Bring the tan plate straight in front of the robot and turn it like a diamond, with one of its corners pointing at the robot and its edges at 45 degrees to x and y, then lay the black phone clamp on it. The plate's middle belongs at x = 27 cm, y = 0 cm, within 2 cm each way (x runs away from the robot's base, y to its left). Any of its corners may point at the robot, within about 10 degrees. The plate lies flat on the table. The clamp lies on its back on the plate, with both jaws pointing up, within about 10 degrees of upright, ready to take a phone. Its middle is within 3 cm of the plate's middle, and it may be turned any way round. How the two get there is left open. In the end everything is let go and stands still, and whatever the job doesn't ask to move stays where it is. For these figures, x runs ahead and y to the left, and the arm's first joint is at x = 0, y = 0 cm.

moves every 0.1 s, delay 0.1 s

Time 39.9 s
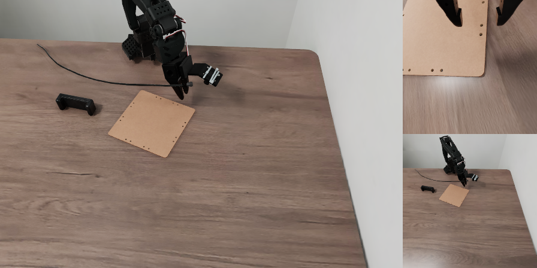C554 R494650383518594470464478409021

hold
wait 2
R498506502
R497511504
R495518507
R494524509
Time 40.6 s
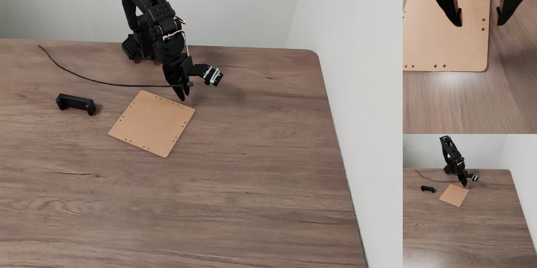C554 R494651382520592466464475410021

R493521506503502502500
R493517503503503502500
R493510496502506501500
R491506492503508502500
R490504485503510502500
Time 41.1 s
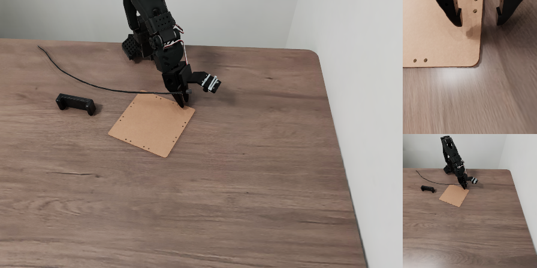C554 R494657382520592466464474410021

R490505482503511502500
R489505480503511501500
R488505480503511501500
R487505480503511501500
R487505480503511501500
